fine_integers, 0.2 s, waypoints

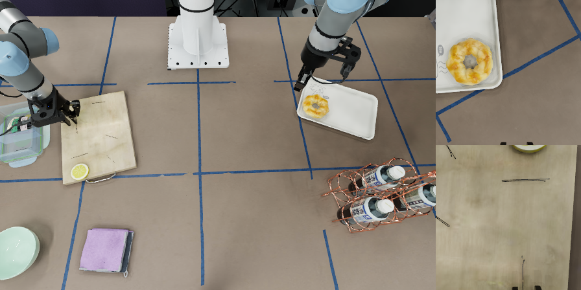R 397 -463 48, 0 0 -100, 30 -95 0, 20. L 384 318 205, 0 1 -100, 86 -51 0, 24. Camera 853 1 810, -41 6 -91, 6 100 4
39674,-46287,4778,-31047,-4789,-69,2049,38422,31846,20506,-27238,-15534,-59,2395

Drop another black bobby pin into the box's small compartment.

39442,-45954,3545,-31113,-4466,-73,1980,38448,31840,20493,-27305,-15491,-64,2509
